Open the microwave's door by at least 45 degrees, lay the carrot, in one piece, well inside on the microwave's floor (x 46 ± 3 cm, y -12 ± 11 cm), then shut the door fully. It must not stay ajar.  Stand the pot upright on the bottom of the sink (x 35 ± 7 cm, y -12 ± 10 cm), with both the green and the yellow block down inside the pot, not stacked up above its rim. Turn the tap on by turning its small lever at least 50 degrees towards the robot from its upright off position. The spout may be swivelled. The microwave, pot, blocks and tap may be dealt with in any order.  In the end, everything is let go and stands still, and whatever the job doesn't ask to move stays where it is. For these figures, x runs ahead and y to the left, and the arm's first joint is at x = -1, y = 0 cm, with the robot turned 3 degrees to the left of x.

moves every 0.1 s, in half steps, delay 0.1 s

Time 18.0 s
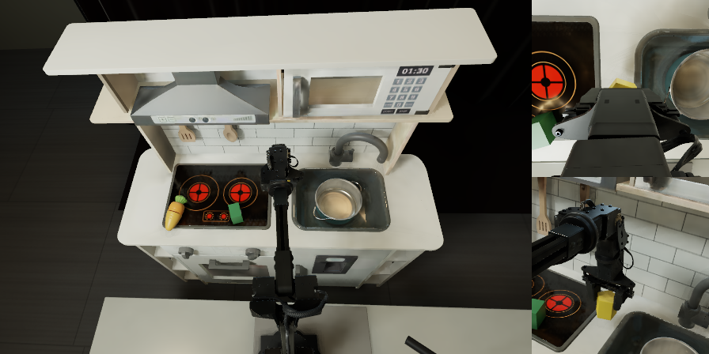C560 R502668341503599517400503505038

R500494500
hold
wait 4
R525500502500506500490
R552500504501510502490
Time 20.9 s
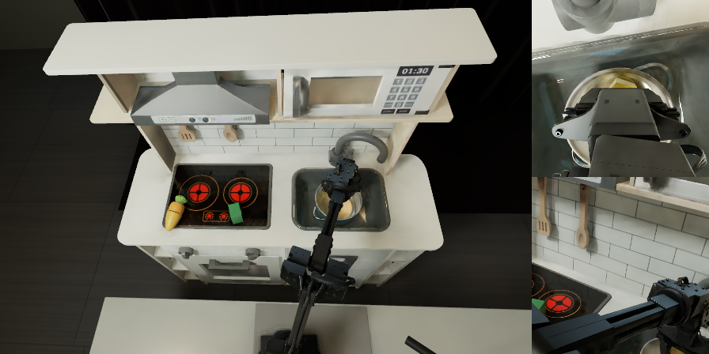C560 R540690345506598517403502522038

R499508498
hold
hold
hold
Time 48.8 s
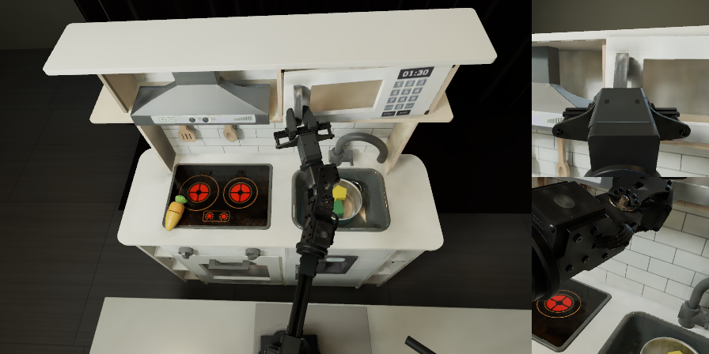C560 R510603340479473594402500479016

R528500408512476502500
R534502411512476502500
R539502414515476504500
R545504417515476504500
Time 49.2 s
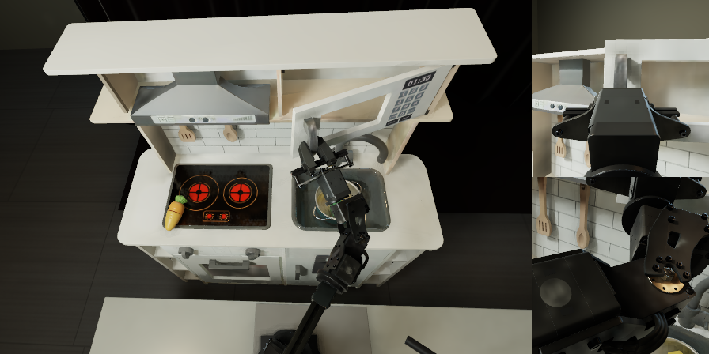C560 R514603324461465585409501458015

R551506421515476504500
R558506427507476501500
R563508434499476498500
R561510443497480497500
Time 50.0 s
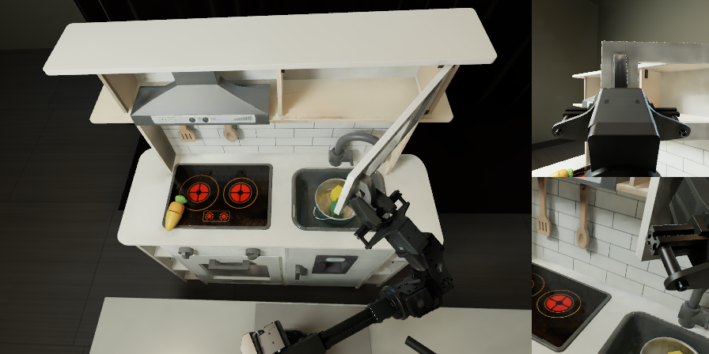C560 R532604301436458565428501430015

R509502490
R504502494
R504502494
R504502494
R504502494
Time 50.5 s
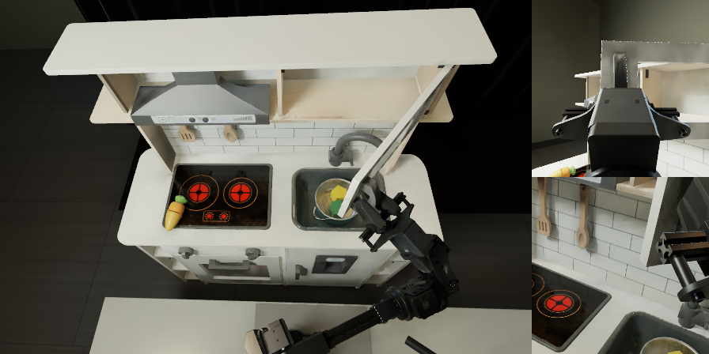C560 R532605300436458564429501430015

R502500495
hold
hold
hold
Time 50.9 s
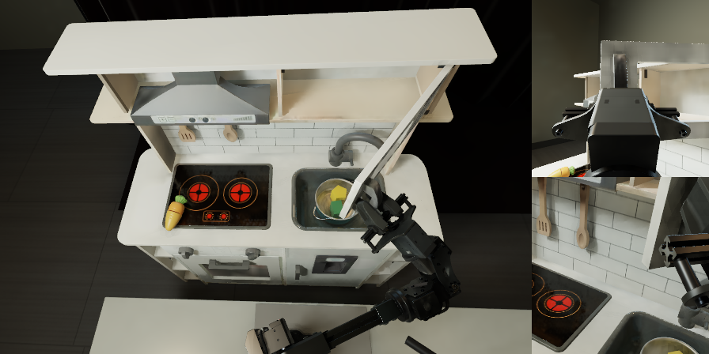C560 R533605300437458565428501431015

R499502498500498500521
R500500500500498500521
R499500503498500501514
R498500505
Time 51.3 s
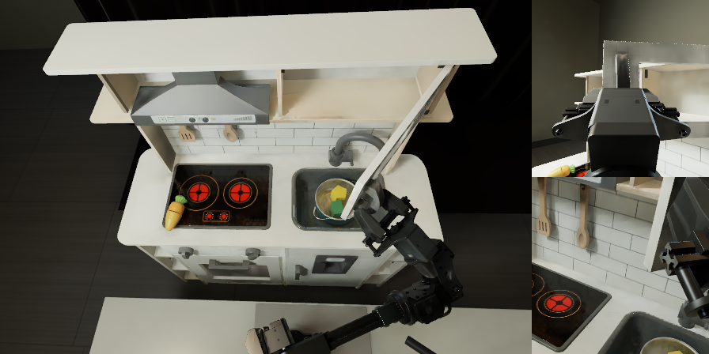C560 R533605299437458565428502431034

R498500505
hold
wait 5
R510506489500500500515
R521512478500500500515
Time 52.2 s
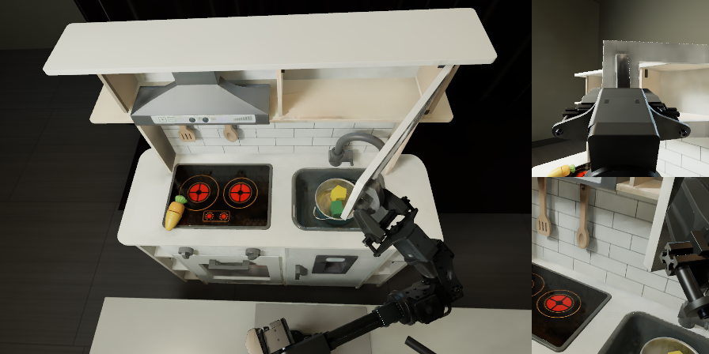C560 R533605299436458565428502431039

R525538472483516501509
R529560470465534500500
R498574479453538496500
R467578490447536492500
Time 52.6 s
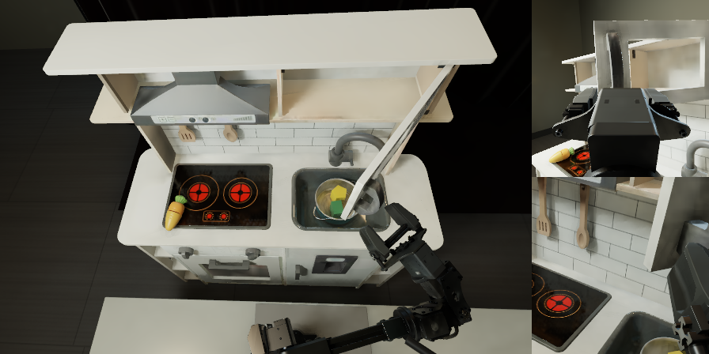C560 R538614295444471578421490440050

R436572508449522487500
R418566518452510486500
R403552527455504487500
R389538535458500488500
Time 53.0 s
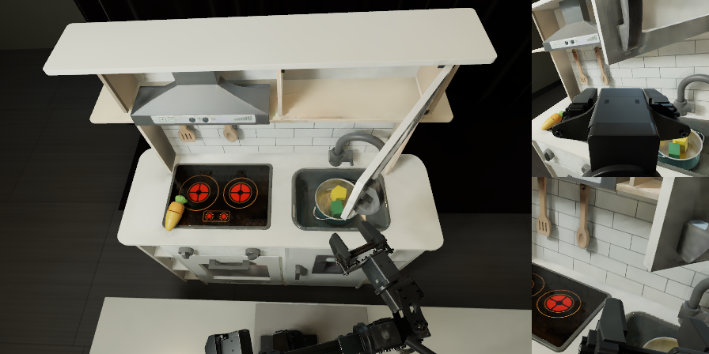C560 R525631298458512590411477461050

R381522536461500484500
R376512536461498486500
R375504534466496486500
R380500534470494487500
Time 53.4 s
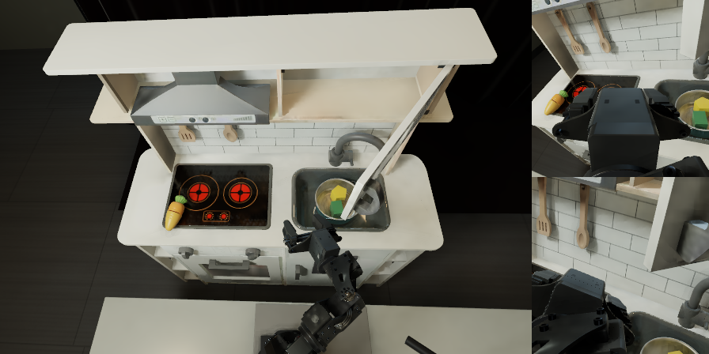C560 R506637305465542584407472475050

R382500534477496486500
R377504533482500488500
R375514532486502488500
R370518532491502489500
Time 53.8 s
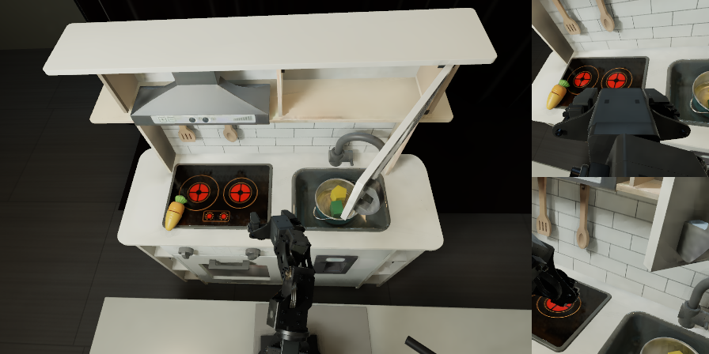C560 R493639308474556579404475485050

R363534535493504488500
R361544536494506487500
R363556531496508486500
R376564525496512485500
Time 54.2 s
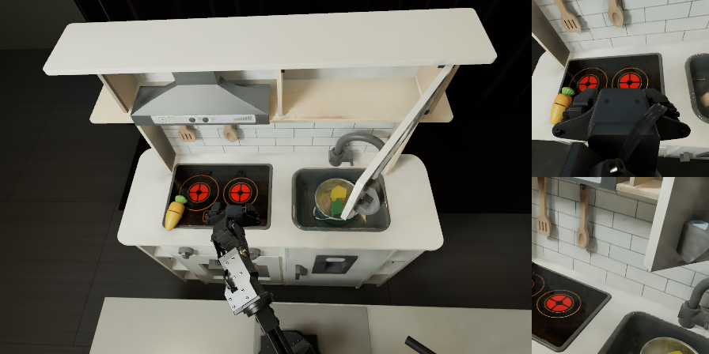C560 R473644316487560579402481499050

R388570524495516483500
R394572526497518484500
R395576524499520483500
R399578524501522482500
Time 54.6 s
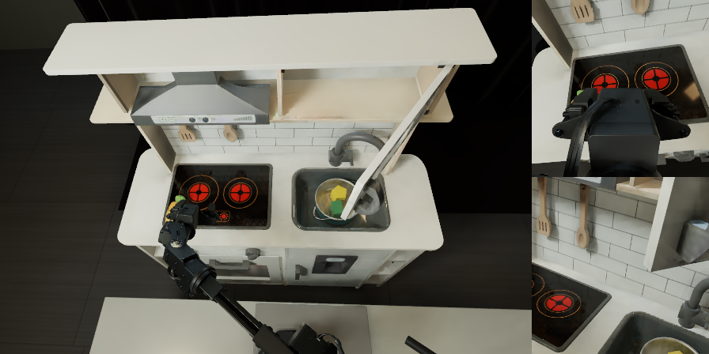C560 R451656323506560580402490516050

R410572519502520484500
R422568516503518486500
R446550510502512488500
R462538508501508491500
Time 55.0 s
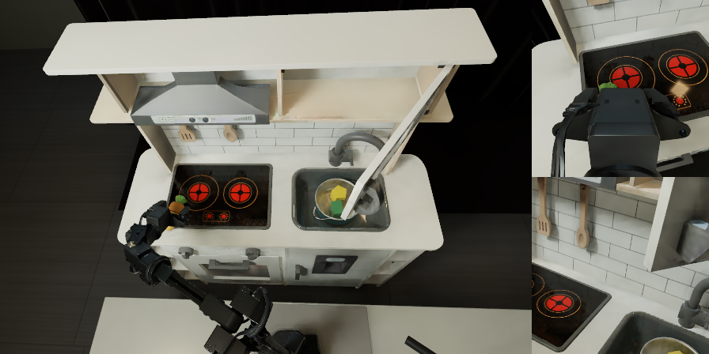C560 R437666326520557580404496527050

R482518503500506496500
R493510499
R497504497
hold
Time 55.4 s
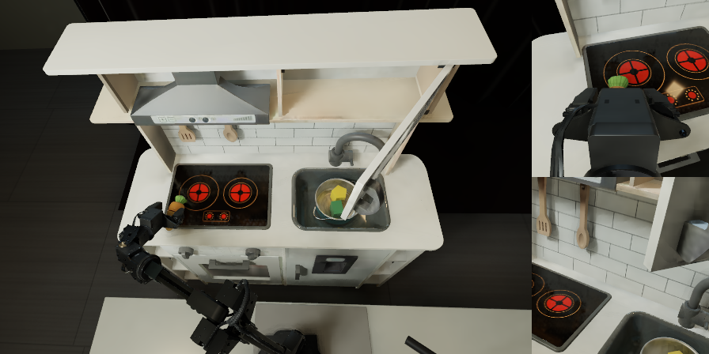C560 R434669327524556579404499529050

hold
R499504498
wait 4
R502512504
R502522510
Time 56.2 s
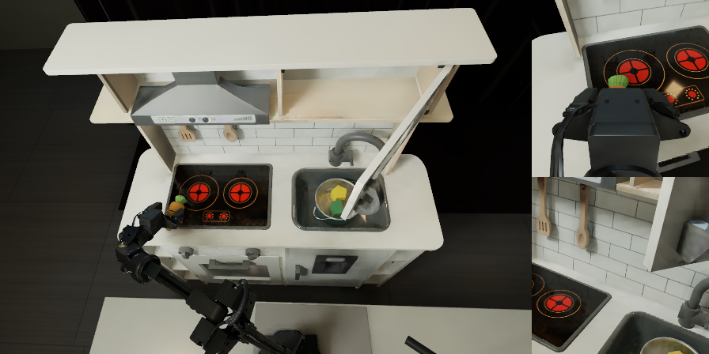C560 R434669327524556579405499530050

R501526513
R503524512
R503520512
R503518512
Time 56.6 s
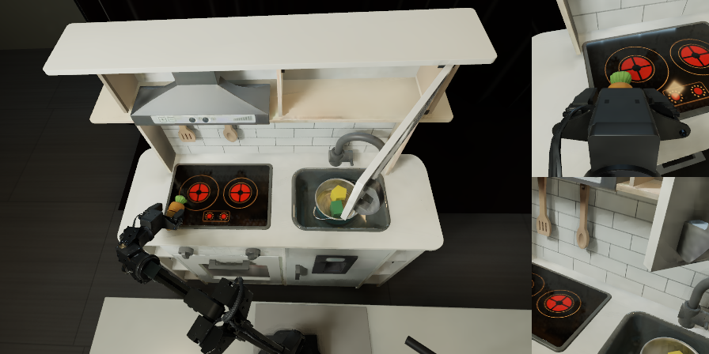C560 R433672328524556579405498530050

R505516511
R506518513
R506516513
R507514510
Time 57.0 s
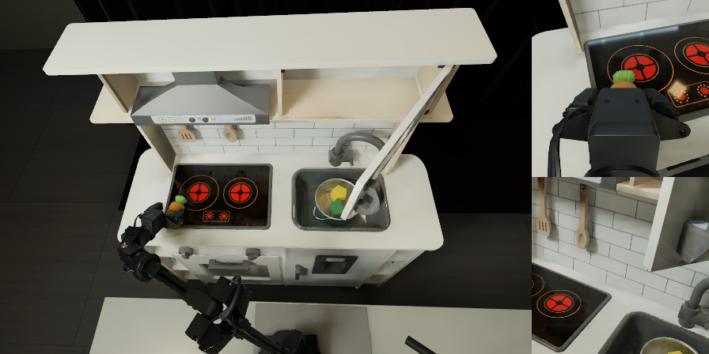C560 R433674329524555580405498530050

R507510506
R506508504
R507508506
R504506505
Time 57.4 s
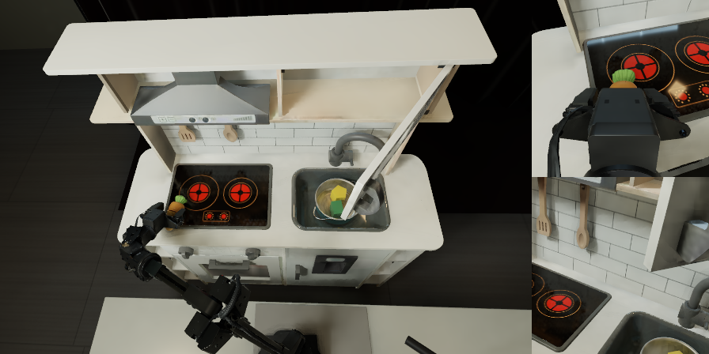C560 R433675329524555580405498530050

R504506505
R504504505
R503502503
hold
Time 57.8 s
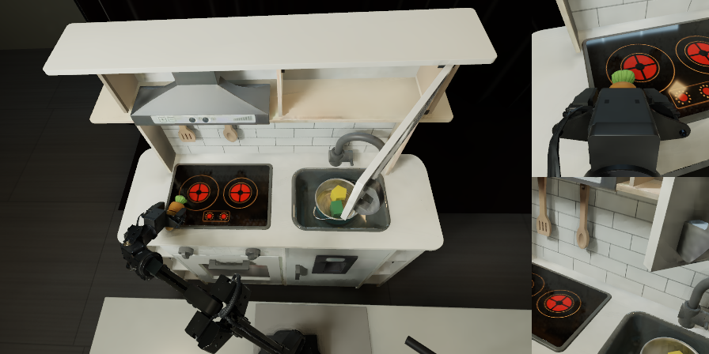C560 R433675330524556580405498530050

hold
hold
hold
R500500500500500500460
R500500500500500500460
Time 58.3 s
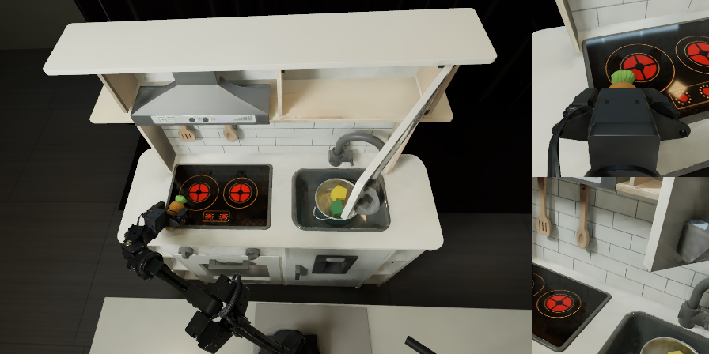C560 R433676330524556580405498530044

R500500500500500500463
R500500500500500500464
R500500500500500500464
R500500500500500500464
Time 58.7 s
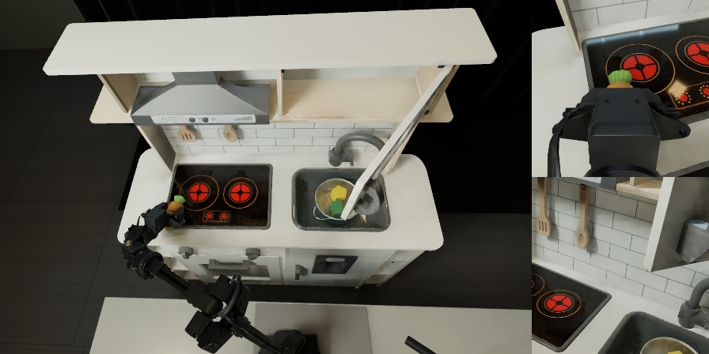C560 R433676330524556580405498530037

R504480498
R508460499
R513444499
R515430500
R514438498
R510450498
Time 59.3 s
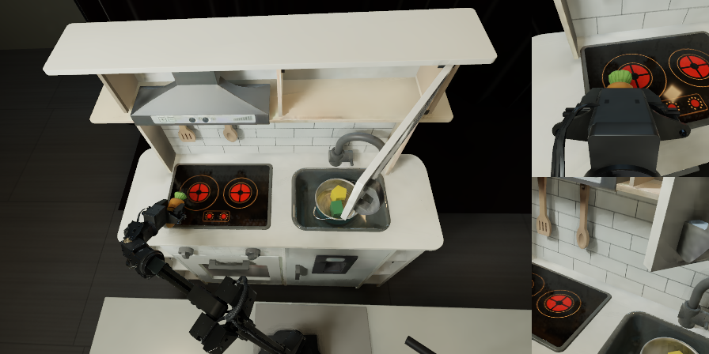C560 R435670330524555580404502528037

R506470498
R504482498
R504488498
R504488498
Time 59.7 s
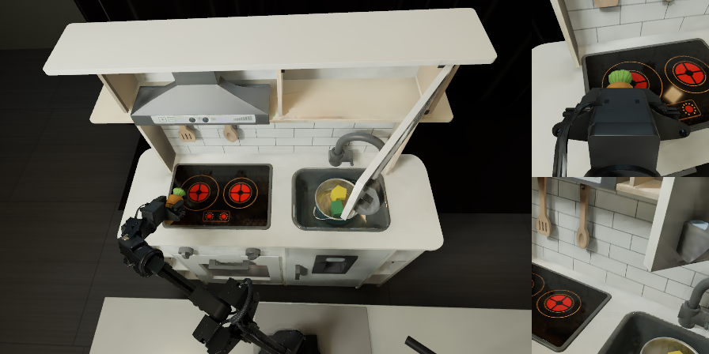C560 R436666330524555580404501528037

R504488498
R504488498
R502490499
R502494499
hold
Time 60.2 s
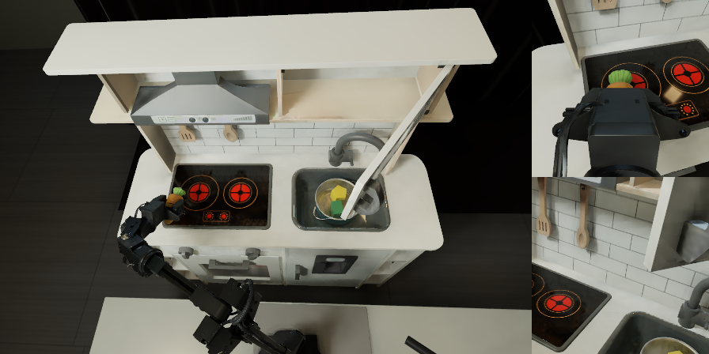C560 R436665330524555580404500529037

hold
hold
R522486501503502501490
R544474501503506501490
R575454502506510504490
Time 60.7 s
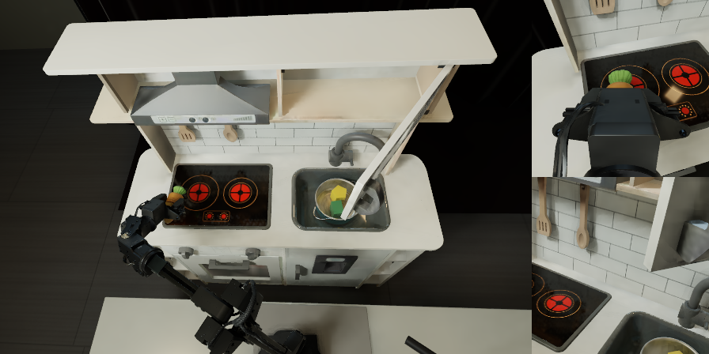C560 R439661331524554581405497530037

R597446502508514503490
R607440502511516504490
R609438501511516506490
R608440503511518506490
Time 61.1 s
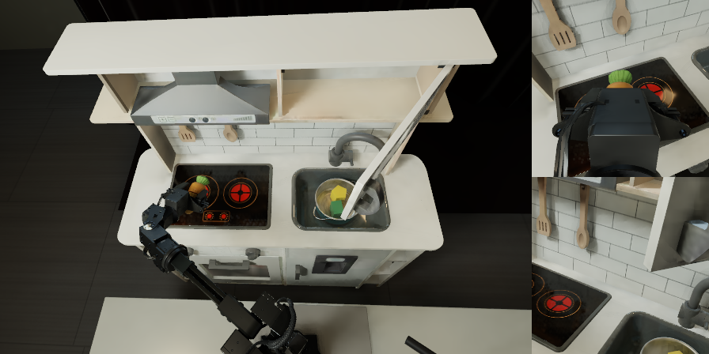C560 R456652331530552580408493539037

R606440504513518505490
R606440502515518504490
R606440502515520504490
R604438503517520504490
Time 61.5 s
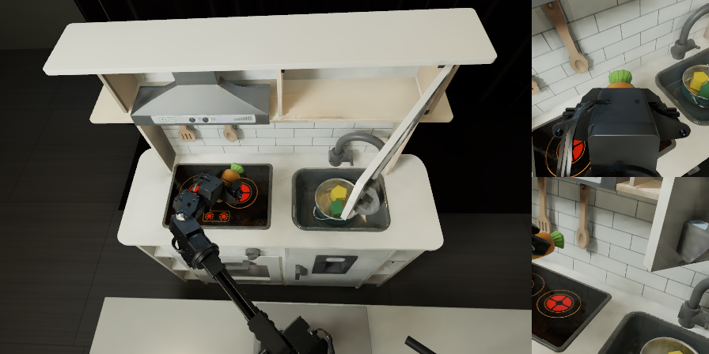C560 R477640331539548579415486551037

R603438501517520504490
R605436501517522504490
R606436502517522504490
R603434512519522503490
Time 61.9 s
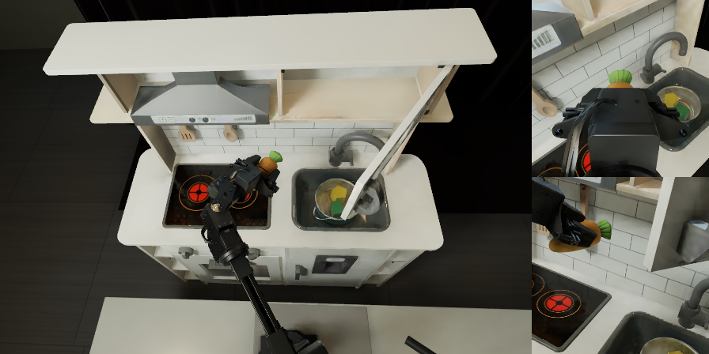C560 R497629331551542576424481562037

R604436518519522503490
R602442526516522502490
R603446532515522500490
R602452539515522500490
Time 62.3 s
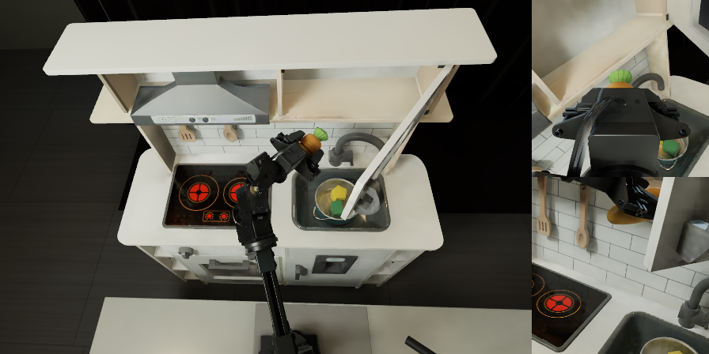C560 R518614333561532572434470569037

R600456546513520501490
R586470563511516500490
R571482578508514499490
R540504592502506499490
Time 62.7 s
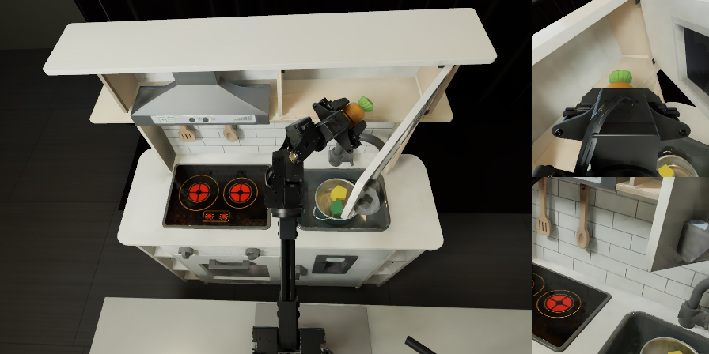C560 R535603341570525567444462574037

R519522594
R504532585
R504536575
R501536554
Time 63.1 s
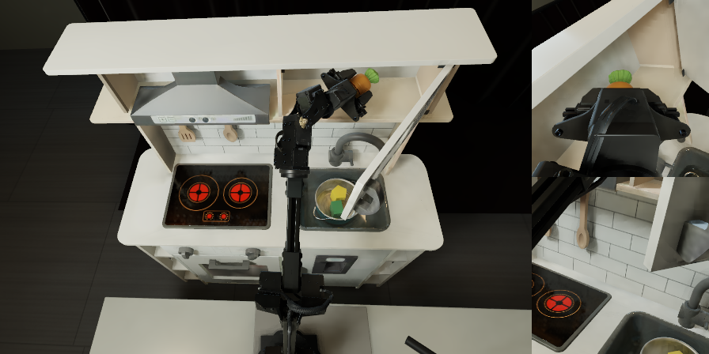C560 R538603356571523566444461573037

R499536538
R499528522
R498518516
R496514511
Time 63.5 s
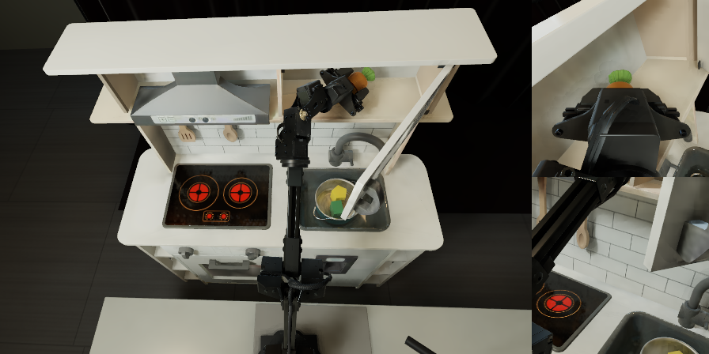C560 R539608361571525566445462574037

R496510511
R496510511
R498512510
R496512511
R497508508
R497508508
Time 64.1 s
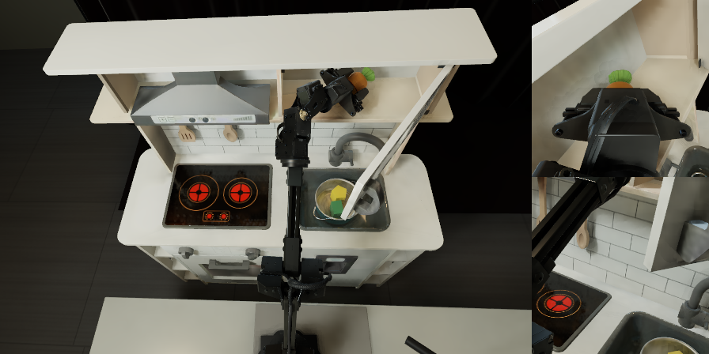C560 R539608362571526566445462574037

R498506505
hold
hold
hold
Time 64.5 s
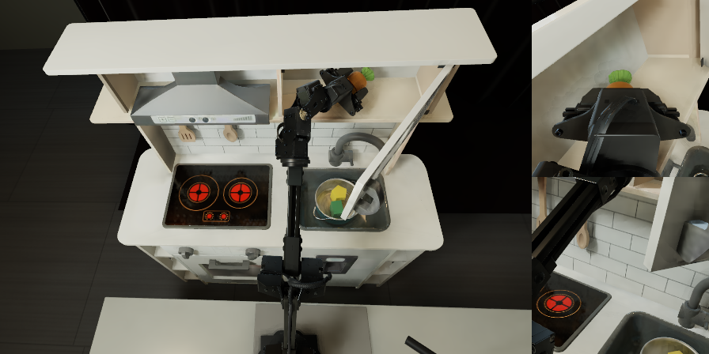C560 R539608362571525566445461574037

R498500501500500500515
R501502502500500500515
R500500500500500500513
hold
hold
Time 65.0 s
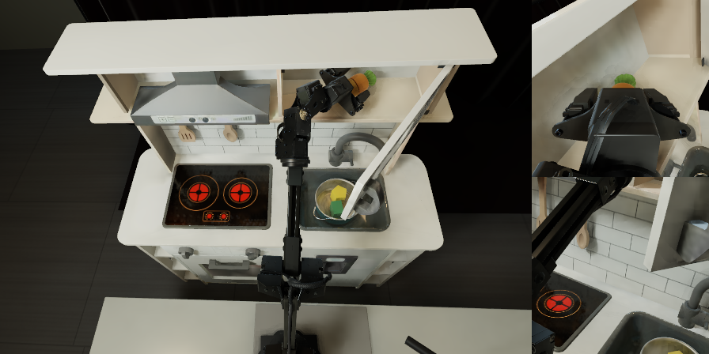C560 R539608362571525566445461574050

hold
hold
hold
hold
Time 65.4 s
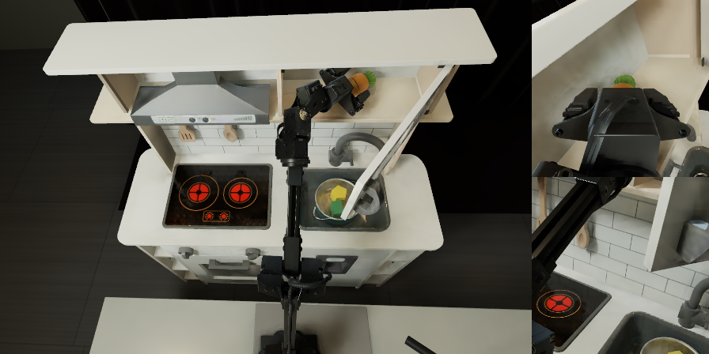C560 R539608362571525566445461574050

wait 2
R493490490504504494500
R485482480507506491500
R471468462511506484500
R458450448515504480500
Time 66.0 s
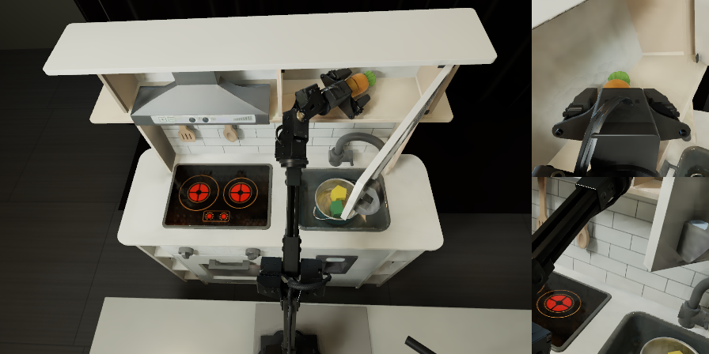C560 R539610361575522562448463577050

R444472431505494487500
R437500420492484497500
R435524410484474503500
R435534406481470506500
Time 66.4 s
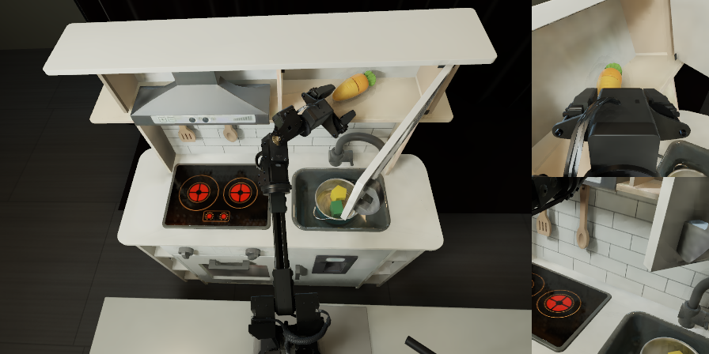C560 R529610349574519565442468575050

R445542402479468507500
R447548403479464507500
R463550403483462505500
R477554401482460503500
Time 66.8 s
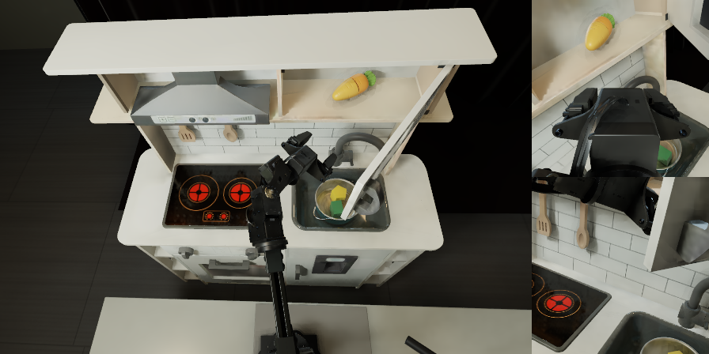C560 R519622332557534575428478565050

R502554408487462501500
R524550414493466499500
R542538432499478498500
R550524450506486498500
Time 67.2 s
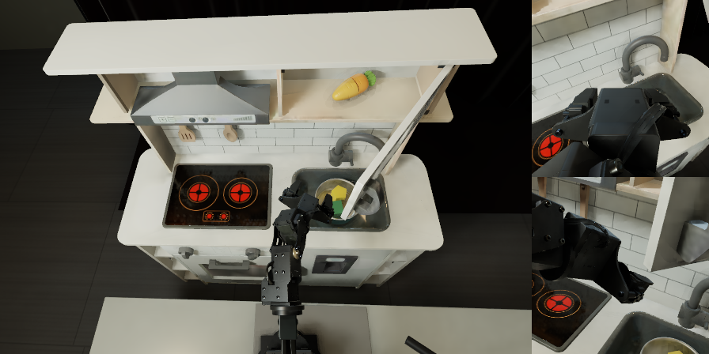C560 R517635316532545584410485542050

R550518465506492498500
R553518471506496498500
R552514475507494495500
R555514476507492495500
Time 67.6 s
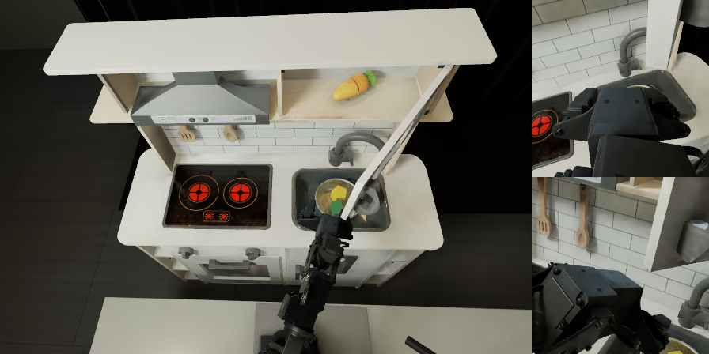C560 R525639311521542588405487529050

R566510476509488496500
R576508478514482496500
R595482487526478495500
R603456497536472493500
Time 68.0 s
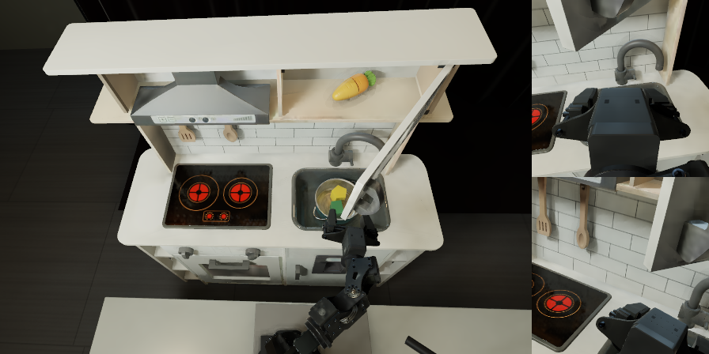C560 R535640308508532595401491511050

R594426512543472493500
R577412521545476494500
R550416526539480494500
R537426525533484495500
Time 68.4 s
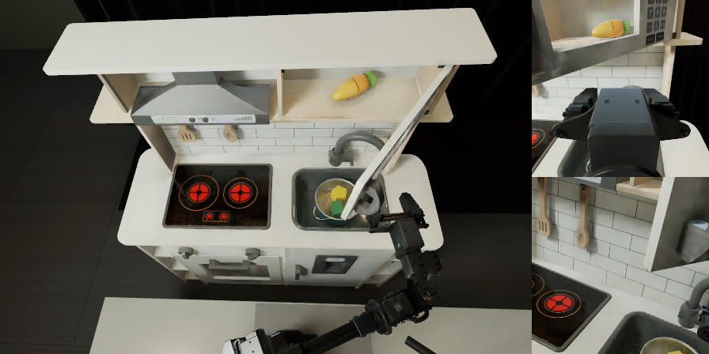C560 R549625311489503599401494490050

R524444520524488494500
R513460514515490496500
R501478508507492497500
R498490505503496497500
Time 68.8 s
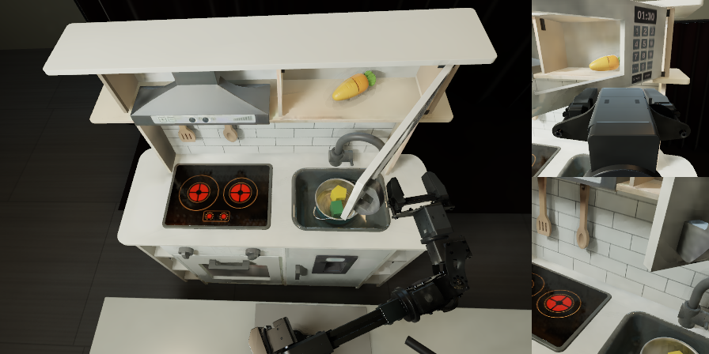C560 R555615314484489598401498484050

R494496502
R494496502
R496494502
R494494502
R496496502
hold
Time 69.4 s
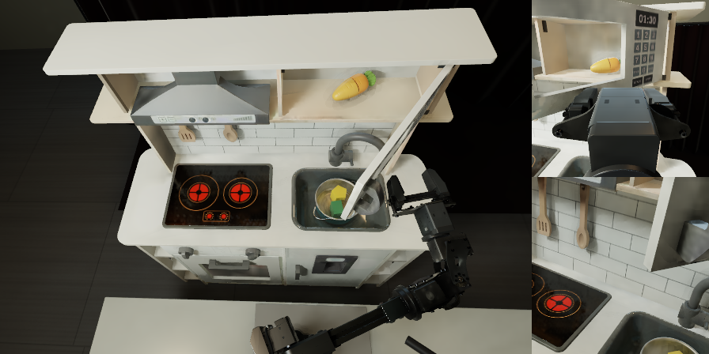C560 R555614314483489598401499483050

hold
hold
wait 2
R492500508
R482498514
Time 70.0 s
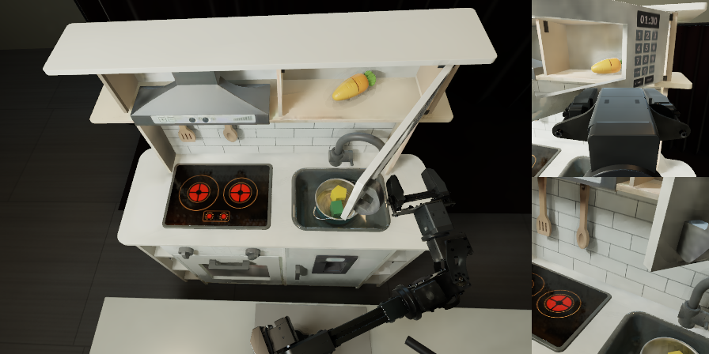C560 R554614314483489598402499482050

R462498529
R450498541
R442496551499502498500
R439496555
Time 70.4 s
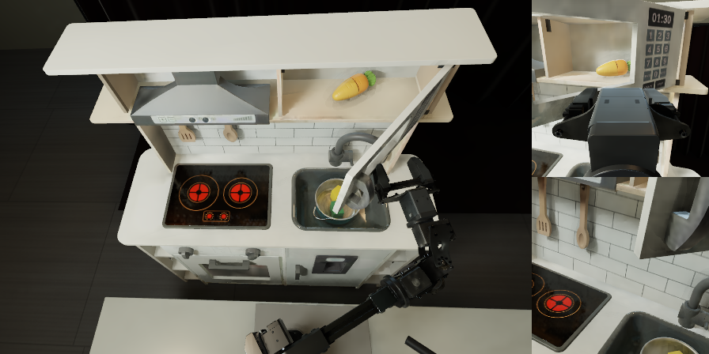C560 R548614321482489598402500482050

R444496561497502499500
R449498563
R458500568496500500500
R465502571
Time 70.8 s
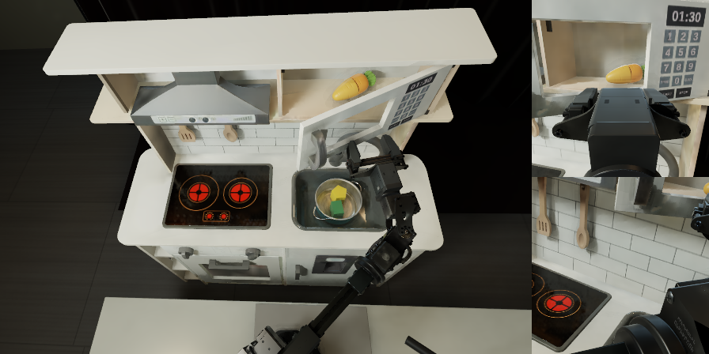C560 R539612333484488598401499484050

R478500570496502500500
R487508571494502501500
R494508553
R498508536
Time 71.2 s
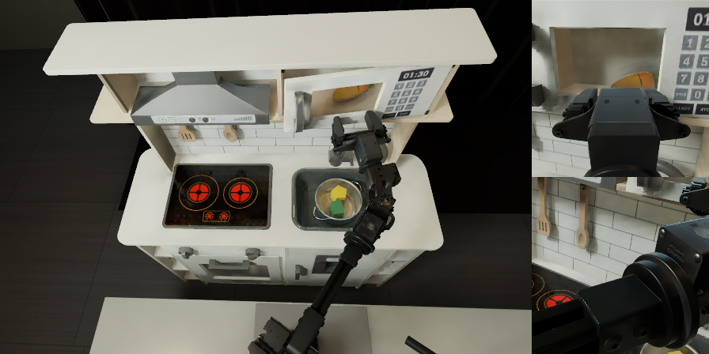C560 R534611345484489598401501484050

R501506523
R503504516
R504504509
R503504507
